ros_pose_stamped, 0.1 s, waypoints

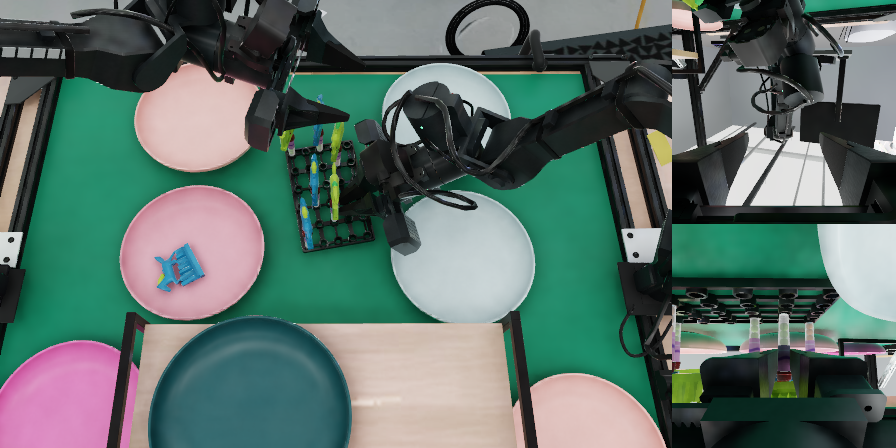R 104 -24 49, -20 86 -47, -98 -22 1, 10. L 159 -31 239, -27 -95 -17, 96 -27 -1, 67. Camera -220 -14 749, 39 -1 -92, -1 -100 0
right_pose: {position: {x: 0.1037, y: -0.0244, z: 0.0493}, orientation: {x: -0.666, y: 0.538, z: 0.406, w: 0.319}}
right_gripper: {position: 0.0095}
left_pose: {position: {x: 0.1589, y: -0.0308, z: 0.2389}, orientation: {x: 0.608, y: 0.463, z: -0.516, w: 0.387}}
left_gripper: {position: 0.0670}

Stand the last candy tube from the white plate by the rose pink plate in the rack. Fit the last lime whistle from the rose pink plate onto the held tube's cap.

right_pose: {position: {x: 0.1022, y: -0.0228, z: 0.0473}, orientation: {x: -0.667, y: 0.537, z: 0.406, w: 0.319}}
right_gripper: {position: 0.0000}
left_pose: {position: {x: 0.1589, y: -0.0307, z: 0.2390}, orientation: {x: 0.612, y: 0.462, z: -0.512, w: 0.388}}
left_gripper: {position: 0.0683}
